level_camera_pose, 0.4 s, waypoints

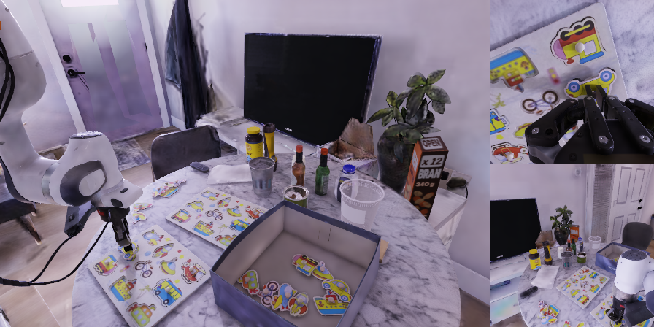R -375 566 583, 0 100 0, -42 0 91, 12. Camera 599, -3 48 88, 100 6 0
R406641396500600500458500591012

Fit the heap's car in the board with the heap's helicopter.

R406644397500600500459499591000
